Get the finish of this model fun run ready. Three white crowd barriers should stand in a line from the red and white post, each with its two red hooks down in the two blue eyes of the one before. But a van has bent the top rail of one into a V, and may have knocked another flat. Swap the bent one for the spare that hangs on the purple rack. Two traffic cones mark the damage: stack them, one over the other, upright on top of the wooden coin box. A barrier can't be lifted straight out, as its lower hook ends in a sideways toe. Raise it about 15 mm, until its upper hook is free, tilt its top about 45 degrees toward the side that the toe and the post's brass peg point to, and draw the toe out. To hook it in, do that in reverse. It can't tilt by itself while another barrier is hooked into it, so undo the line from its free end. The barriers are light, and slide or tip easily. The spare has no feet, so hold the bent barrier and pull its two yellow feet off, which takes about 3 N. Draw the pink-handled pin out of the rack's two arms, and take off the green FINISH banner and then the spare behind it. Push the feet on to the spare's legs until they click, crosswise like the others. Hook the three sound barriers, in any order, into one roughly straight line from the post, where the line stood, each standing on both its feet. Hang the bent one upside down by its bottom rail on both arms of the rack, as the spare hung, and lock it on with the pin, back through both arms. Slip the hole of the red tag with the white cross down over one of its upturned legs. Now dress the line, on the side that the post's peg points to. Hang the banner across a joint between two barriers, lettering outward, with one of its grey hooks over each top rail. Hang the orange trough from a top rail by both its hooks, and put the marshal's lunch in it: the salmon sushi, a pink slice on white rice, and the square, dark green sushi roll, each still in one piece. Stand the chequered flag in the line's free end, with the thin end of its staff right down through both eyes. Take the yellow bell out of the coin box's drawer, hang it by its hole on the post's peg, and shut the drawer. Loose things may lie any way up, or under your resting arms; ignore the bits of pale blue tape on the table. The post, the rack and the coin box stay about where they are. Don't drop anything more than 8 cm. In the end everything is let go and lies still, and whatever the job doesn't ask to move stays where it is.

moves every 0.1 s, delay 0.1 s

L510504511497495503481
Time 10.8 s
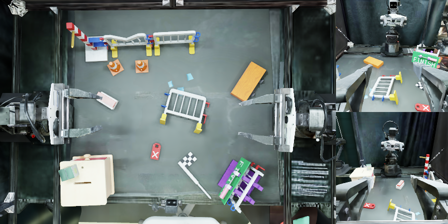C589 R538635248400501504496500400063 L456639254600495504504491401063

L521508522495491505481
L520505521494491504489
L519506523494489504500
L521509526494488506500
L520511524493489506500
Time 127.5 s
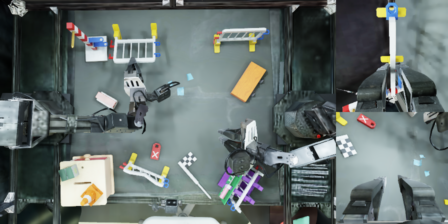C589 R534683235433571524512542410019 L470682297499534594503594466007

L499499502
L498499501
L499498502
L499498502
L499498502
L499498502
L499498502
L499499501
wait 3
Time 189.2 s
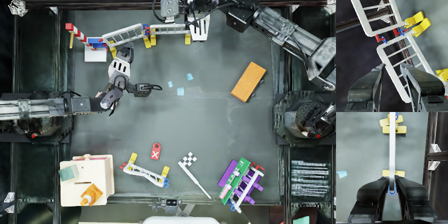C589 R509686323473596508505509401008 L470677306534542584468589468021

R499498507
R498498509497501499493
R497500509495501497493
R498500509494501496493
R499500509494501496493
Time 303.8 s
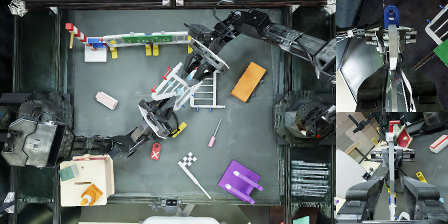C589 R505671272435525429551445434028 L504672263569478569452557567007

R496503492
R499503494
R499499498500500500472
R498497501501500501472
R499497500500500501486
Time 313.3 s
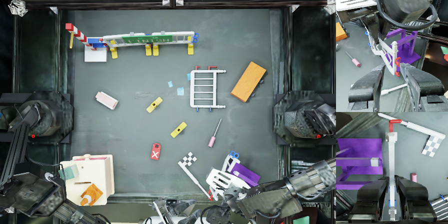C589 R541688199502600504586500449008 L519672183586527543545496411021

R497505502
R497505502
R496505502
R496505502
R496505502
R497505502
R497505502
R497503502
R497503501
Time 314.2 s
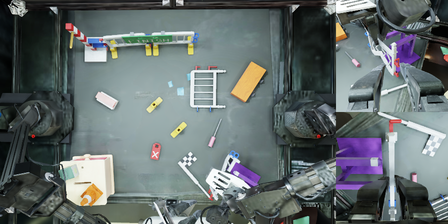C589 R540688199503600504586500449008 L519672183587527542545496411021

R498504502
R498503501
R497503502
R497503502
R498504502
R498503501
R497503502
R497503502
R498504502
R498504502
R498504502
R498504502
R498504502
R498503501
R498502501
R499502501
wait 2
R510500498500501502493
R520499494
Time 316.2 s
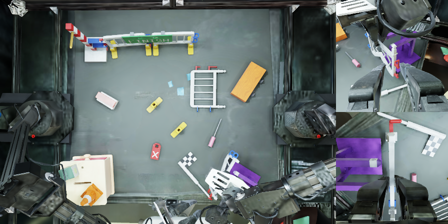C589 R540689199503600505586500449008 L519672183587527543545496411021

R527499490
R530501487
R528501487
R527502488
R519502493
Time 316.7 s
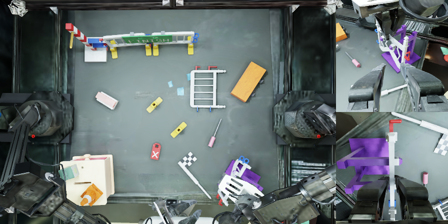C589 R549688194501600504585501448008 L519672183587527543545496411021

R517502493
R517502494
R518502494
R514502496
R512503497
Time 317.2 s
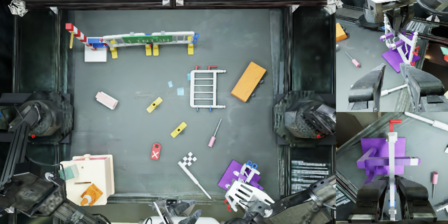C589 R555688190501600504585501448008 L519672183587527542545496411021

R511504498
R512505498
R511506498
R508504499
R506503501
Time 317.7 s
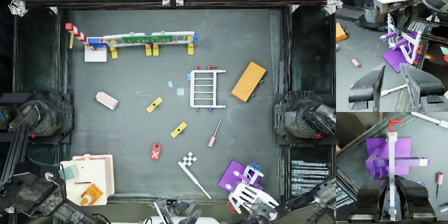C589 R558689188501600504585501448008 L519672183587527542545496411021

R503502501
R501502501501500500493
R501502501
R501501500
R502502500
R502502500
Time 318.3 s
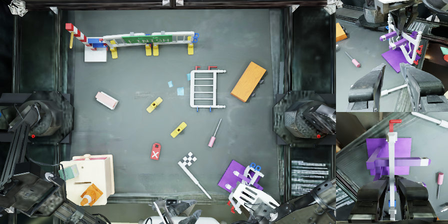C589 R558689188501600504585502448008 L519672183587527542545496411021

R502502500
R502502500
R502501500
R502502500
R502502501
hold
R501501500
R502502501
R501501500
R501501500
R502502501
R501501500
R501502501
R501501500
R502502501
R502502501
R501501500
hold
R501501500
R502502501
R501501500
R502502501500500500515 L488494492
R502501501500500500515 L477489484
R501501500500500500511 L476488484
R501491501 L471484481
R501480500500500500500 L468484483
R499471499499500501500 L465483484
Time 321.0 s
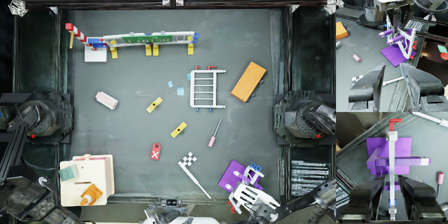C589 R559688188501600505585502448021 L511669178586527543545496411021

R490471506498499502505 L462483482
R482473514498498501505 L461483484
R476476519498498501500 L462484486
R472485525498498500500 L466485489
R471492528497497500500 L469487491
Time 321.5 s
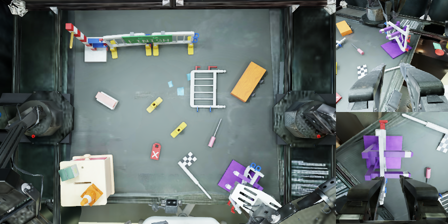C589 R553678192500600504587502451025 L496662170587526543545496411021

R471497530498497500500 L473489493
R475509529498498499500 L483493497
R480520527499498499500 L491497500
R483527527499498498500 L496498502
R492521520 L497498503
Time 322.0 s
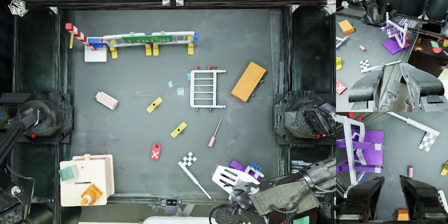C589 R542680204500600501590500456025 L488660167587526543545496411021

R493524519499499499500 L499500502
R493530519 L500500502
R492534522499498499500 L501501502500499501500
R493536525 L501501501
R496535525499499499500
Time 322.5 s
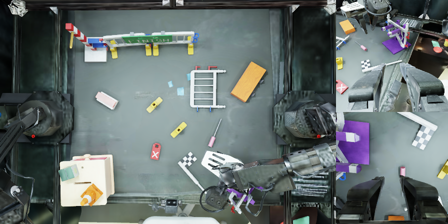C589 R537692212500600500591500458025 L488660167586527543545496411021

R499532522
R500524517
R502521516 L502499500
R503518513500500499500
R504516513
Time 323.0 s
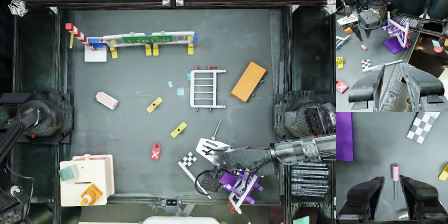C589 R535702219499600499591500460025 L488660167586527543546496411021

R504514511
R504512510499500499500
R505511509
R504509508
R505507506
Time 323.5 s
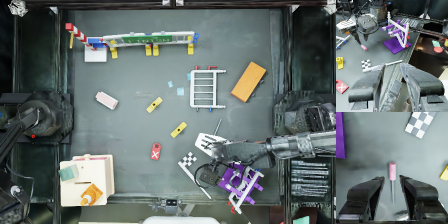C589 R534706222499600499592501460025 L488660168586527543546496411021

R505505505
R503502503500500500500
R501500502
R501500501500499500500
R502500501
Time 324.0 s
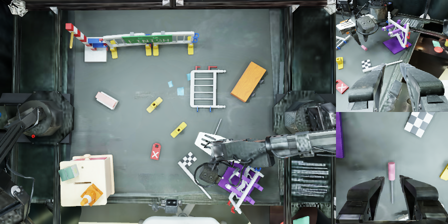C589 R534707222498600499592501460025 L488660168586527543546496411021

R501500502
R501500502
R501500502
R501500502
R501500502
hold
R501500502
R501500502
hold
R501500502
R501500502
R501500502
hold
R501499502
R502500502
R501500502
R502500502
R501500502
R501500502
R501500502
R501500502
R501500502
R501500502
R501500502
R505511501
R507522501500499498500
R508527500
R508526499
R507521498
R506516499
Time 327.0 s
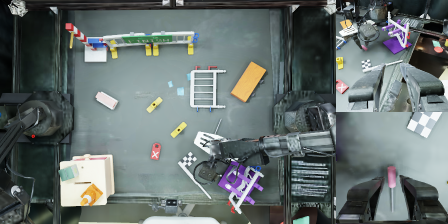C589 R534714222499600499592501460025 L488660168586527543546496411021

R506510500
R506506500
R504503501500499499500
R502500501500499500500
R502500501500499500475
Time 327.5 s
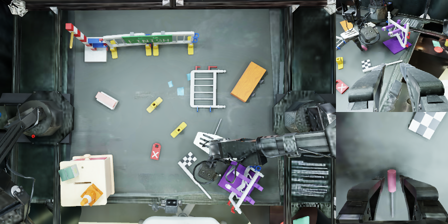C589 R534716222498600499592501460025 L488660168586527543546496411021

R503501501500500500475
R502501500500500500488
R502501501500500500488
R503501501500499500488
R501486499
R499472497
R497471496499499501490
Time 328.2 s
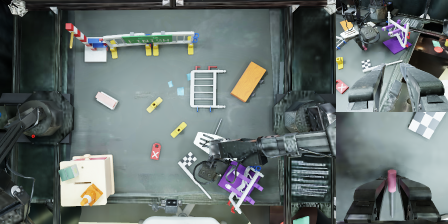C589 R534715222499600499592501461013 L488660168586527543546496411021

R491473486500500501490
R486474477500501500490
R485476474
R487478472500501499490
R485478471
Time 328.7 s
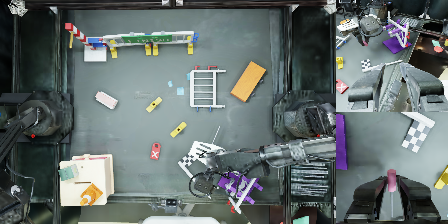C589 R530704214499600499592500460013 L488660168586527543546496411021

R486477467501501499490
R490484477
R493483477501501500490
R492480474
R492477467500501500490
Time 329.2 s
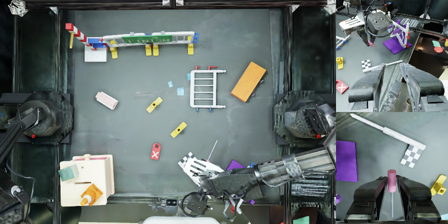C589 R525696203501600500590500457013 L488660168586527543546496411021

R494483475
R496481476500501500490
R497478473501502500490
R498475467501502500490
R499481475
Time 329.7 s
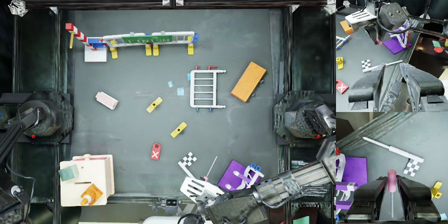C589 R523688191502600501589499455013 L488660168586527543546496411021

R501483474500501501490
R502483470501503501490
R505481463
R505485472
R505497474500501500490
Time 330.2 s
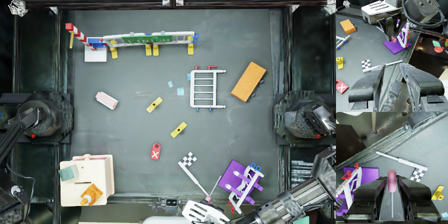C589 R524682178502600503588500452013 L488660168586527543546496411021

R505508472500503500490
R506512470501503501490
R506507475
R505509483
R503511491
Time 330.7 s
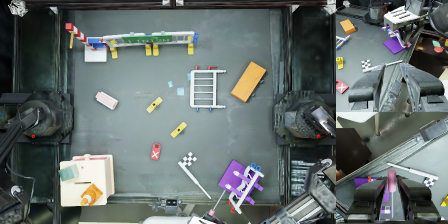C589 R527686167503600505587500450013 L488660168586527543546496411021

R502512493500501500490
R504512495
R506511496
R505509497
R505508499
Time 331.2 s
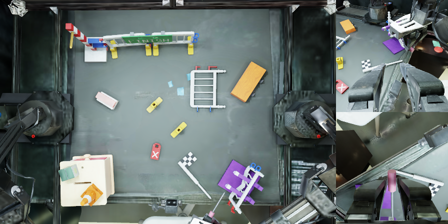C589 R527691164502600505586500449013 L488660168586527543546496411021

R504507498
R503504499
R503502500
R503500501
R501498501
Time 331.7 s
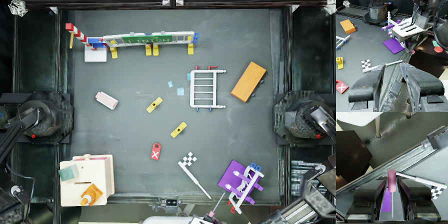C589 R528694163502600505586500449013 L488660168586527543546496411021

R499495501500501501490
R499495500
R499494500
R499494499
R499494499
R499495499
R500495499
R499495500
R499495500
R499495499
R499495499
R499495499
R499495499
R500495499
R499496499
R500496499
R500496499
R499496499
R500496499
R499496499
R500496499
R500495499
R500496499
R500496499
R500496499
R500496499
R501495503
R501495506
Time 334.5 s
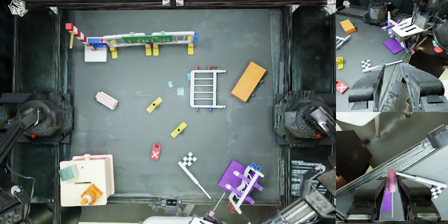C589 R528693163502600505586501448013 L488660168586527543546496411021

R502498508
R505503511
R505503512501499498490
R504503510
R502503508
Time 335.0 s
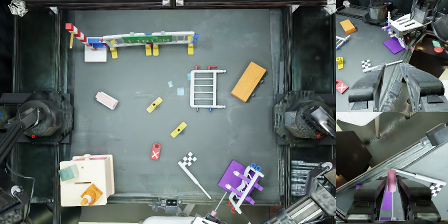C589 R529691165501600504586501449013 L488660168586527543546496411021

R501504507
R501506506
R500506504
R500506504
R500506505
R500506504
R500506504
R500506504
R500506505
R500505504
R500505504
R501505503
R501505503
R501505503
R501505503
R500505503
R501505503
R501505503
R501504503
R501504503
R501504503
R501504502
R500503502
R500504502
R500503502
R500503501
R500503501
R500503502
R500503501
R500503501
R500501503
R499499506500500501490
R500499506
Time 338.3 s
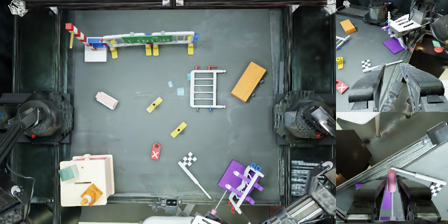C589 R529692166502600504586501449013 L488660168586527543546496411021

R499498503
R499497500
R499498498
R500498498
hold
R500498499
hold
R499498500
R499498500
R499498500
R500498499
R500498499
R500498499
R500498499
R499498499
R500498499
R499498500
hold
R500498499
R500498499
R500498499
R500498499
hold
R500498498
R500497496
R500498497
R500498497
R500499499
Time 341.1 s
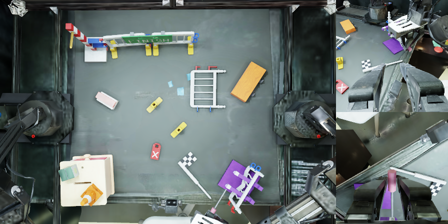C589 R529692166501600504586501449013 L488660168586527543546496411021

R500499500
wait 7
R502499504
R503499508
R505499509
R504501510
R505502509
R505503510501500498490
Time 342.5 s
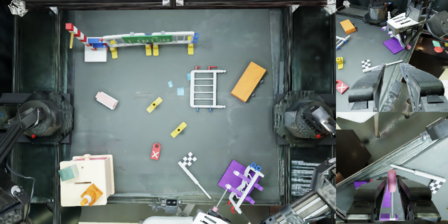C589 R531691168500600504586502450013 L488660168586527543546496411021

R505502510
R505501511
R504502508
R502501504
R501503502
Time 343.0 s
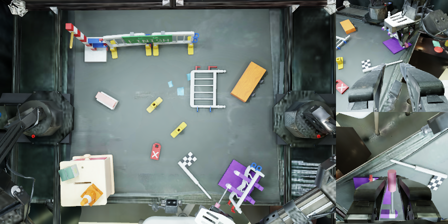C589 R532691171501600504586502450013 L488660168586527543546496411021

R500503501
R500503501
R500503501
R500503501
R500502501
R500502501
R500503501
R500503501
R501503501
R500502501
R500503501
R500503501
R500503501
R500502500
R500502501
R501503501
R500502501
R500502500
R500503500
R500502501
R500503501
R500503501
R500502501
R500502501
R500502500
R500503500
R502502504
R503502509
R505501511
R505501511501501499490
R505502510
R505502510
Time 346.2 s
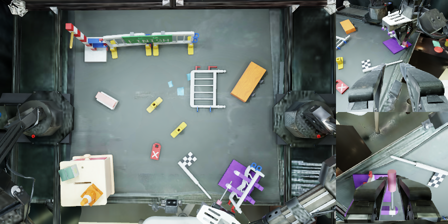C589 R534692173501600505586501449013 L488660168586527543546496411021

R505502510
R505502511
R504501508
R504502507
R504502508501501499490
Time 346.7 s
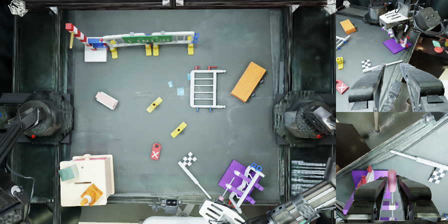C589 R536692176501600505586501449013 L488660168586527543546496411021

R504502506
R502502505
R501502503
R501501501
R500502500
R500502500
R500503501
R500502501
R501503501
R500503501
R500502501
R500502501
hold
R500502501
R500502501
R500502501
hold
R501502500
hold
R500502501
R500502501
R500502501
R500502501
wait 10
R502500503
R504499508
R506500510
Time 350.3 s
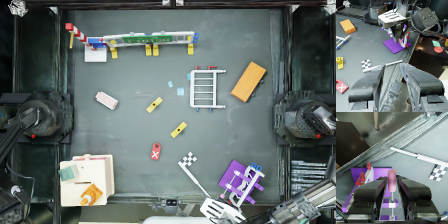C589 R537692178502600506586501448013 L488660168586527543546496411021

R507500511
R507499510
R507500510
R506499507
R506499507
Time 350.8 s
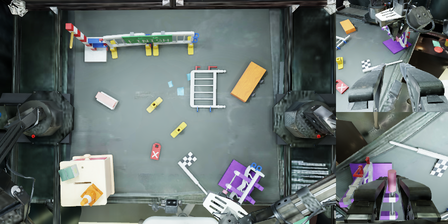C589 R539692181502600506585501447013 L488660168586527543546496411021

R506500508499499501490
R505499508
R505500505
R503500503
R502500501
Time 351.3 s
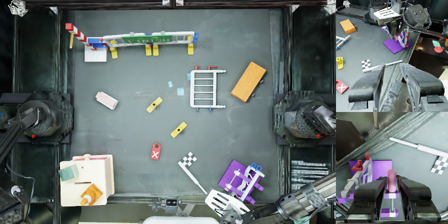C589 R540692183501600505585501447013 L488660168586527543546496411021

R502500500
hold
hold
hold
R502501501
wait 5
L490492507500503502500
L480484515500507504500
L477480516499508504500
L478484522499510506500
L479492529500512508500
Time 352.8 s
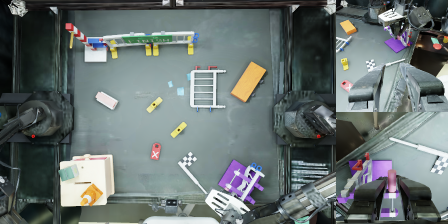C589 R540692183501600505585502447013 L483655173587530538540498409021

L484496529499511508500
L499505528499514509500
L514515529500517510500
L526522526500516510500
L530525519500514508500
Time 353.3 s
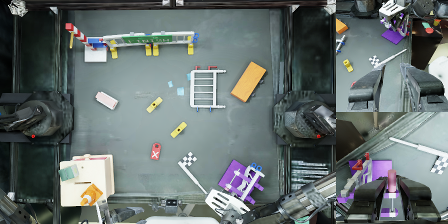C589 R540692183501600505585502447013 L482655184589542518519501402021

L531527513500513507500
L522521509500510506500
R500500500500500500514 L524517510499510504500
R500500500500500500514 L529517511498512503500
R499499499500500500510 L535516515497514503500
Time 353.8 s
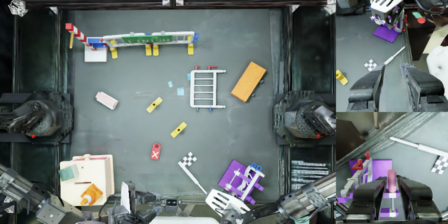C589 R540693183501600505585501448020 L495662190587549501501501400021

R496486499 L535518522496515502500
R494474498499500501500 L531519525495516501500
R491467496498500503500 L525518523496514501500
R476473498498498504521 L520514526496515499500
R462483502498496502521 L517510528494516498500
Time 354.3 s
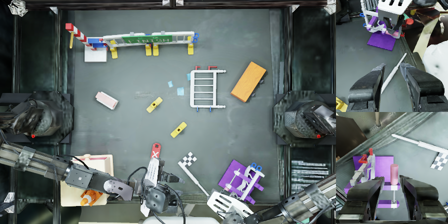C589 R541687183503600506586500449030 L510667200585548478479494402021

R461491504499497501511 L513510527495514498500
R457498509499497501500 L508509527493510497500
R455502509499496502500 L503507524491508497500
R453503510499496502500 L501505524491508497500
R452504513499497502500 L504499526492508494500
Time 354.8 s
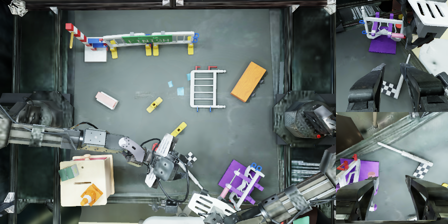C589 R527686184503600506590500457045 L515668211582541459460490409021

R453505516499496503500 L508493525493508491500
R454506516499496503500 L510491524493508491500
R455506519499496502500 L515492522492507491500
R455507521499496502500 L521490521492507489500
R456507522499496503500 L524492520493506489500
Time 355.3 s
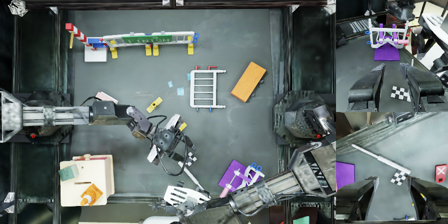C589 R510692190503600506594499466045 L519666222580527446447488416021

R458507524499497503500 L531494517493505489500
R459508525499496503500 L536497513494504490500
R460508527499496502500 L538499510494504490500
R462508529499497502500 L538503507495504491500
R465507529499497503500 L537505508495502491500
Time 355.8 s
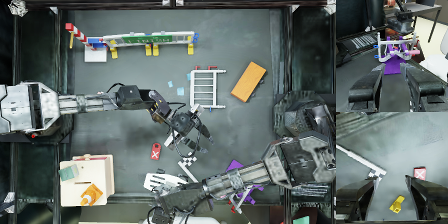C589 R496698198502600505597499475045 L532667227577512438439490422021

R468506527499498503500 L532505507495501492500
R474503521499498503500 L525502504496501493500
R478501518499499503500 L521501506496501494500
R481499516499499503500 L518500506497500494500
R482498515499500503500 L515499506497500495500
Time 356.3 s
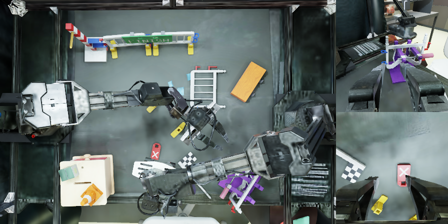C589 R487703206502600505598499481045 L543672228576504435435493424021

R484497515 L513498506497500495500
R486496513499500503500 L511497505497500496500
R486495512 L510497505497500496500
R487496511 L509495506497499496500
R488494510 L506493504498499496500
